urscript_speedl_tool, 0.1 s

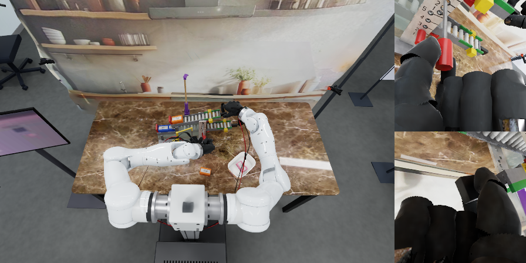R 158 1028 758, -79 61 -4, 5 1 -100, 10, tips 17 -133 202, 20 -152 185, -24 -127 100, -12 -128 91, 9 -120 81. L 46 1079 610, -16 48 86, 96 26 3, 14, tips -16 131 201, -10 148 189, -28 125 101, -16 123 93, 2 118 87. Camera 1264, 0 85 53, 100 0 0

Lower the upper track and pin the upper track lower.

speedl(in_tool([0.081, 0.000, 0.031, -0.02, -0.27, -0.01]), a=5) # right
rq_move(255) # right
set_thumb([0.000, 0.000, 0.000]) # right
set_index([0.000, 0.000, 0.000]) # right
set_middle([0.000, 0.000, 0.000]) # right
set_ring([0.000, 0.000, 0.000]) # right
set_little([0.000, 0.000, 0.000]) # right
speedl(in_tool([-0.039, 0.015, 0.026, -0.10, 0.09, 0.03]), a=5) # left
rq_move(255) # left
set_thumb([0.000, 0.000, 0.000]) # left
set_index([0.000, 0.000, 0.000]) # left
set_middle([0.000, 0.000, 0.000]) # left
set_ring([0.000, 0.000, 0.000]) # left
set_little([0.000, 0.000, 0.000]) # left
